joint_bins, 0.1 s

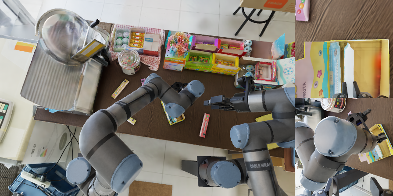R joints -80 -55 -124 -75 133 22, 286 -239 358, 9 71 -70, -8 -70 -71, 59. L joints -133 -116 -96 -71 96 -65, 335 -113 50, -10 24 -97, 35 -90 -26, 13. Camera 66 6 1203, 28 2 -96, 3 -100 -1

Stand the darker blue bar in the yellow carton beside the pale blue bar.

128 128 128 128 128 128 171 128 128 128 128 128 128 81
